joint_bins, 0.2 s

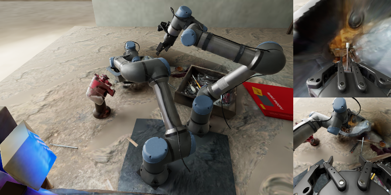R joints -71 -55 -112 -76 83 15, 380 -270 409, 47 2 -88, 2 -100 -1, 88. L joints -116 -142 -53 -55 89 3, 746 -295 106, 29 -17 -94, -50 -86 0, 23. Camera -307 589 892, 55 -56 -62, -72 -69 -1

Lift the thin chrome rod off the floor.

128 128 128 128 128 128 255 135 137 132 115 126 134 90
